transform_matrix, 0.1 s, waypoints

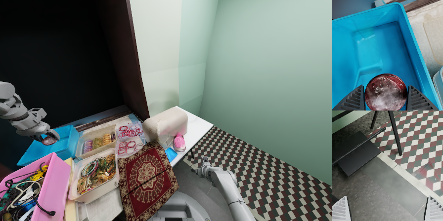R 429 -236 -200, 48 -2 -88, 0 -100 2, 119. L 437 787 179, 21 30 -93, 34 -91 -21, 68. Base. Camera 49 26 651, 84 2 -55, 1 -100 -2
right matrix: 0.877 0.000 0.481 0.429 0.010 -1.000 -0.019 -0.236 0.481 0.021 -0.876 -0.200; gripper: 0.119
left matrix: 0.916 0.342 0.210 0.437 0.274 -0.915 0.297 0.787 0.294 -0.214 -0.932 0.179; gripper: 0.068
base: 0.000 0.000 0.000

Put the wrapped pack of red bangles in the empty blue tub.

right matrix: 0.876 0.000 0.482 0.430 0.010 -1.000 -0.019 -0.236 0.482 0.021 -0.876 -0.200
left matrix: 0.922 0.341 0.187 0.426 0.280 -0.916 0.287 0.793 0.269 -0.212 -0.940 0.164; gripper: 0.064
base: 0.000 0.000 -0.001
